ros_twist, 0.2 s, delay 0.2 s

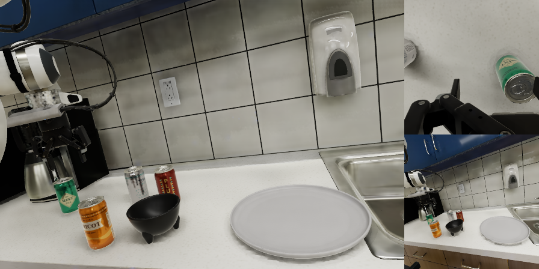R 482 361 152, 3 -3 -100, -39 92 -3, 88. Camera -40 -265 293, 92 35 -17, 32 -93 -19

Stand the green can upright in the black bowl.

twist: {linear: {x: 0.006, y: 0.038, z: -0.017}, angular: {x: 0.02, y: -0.01, z: 0.06}}
gripper: {position: 0.087}
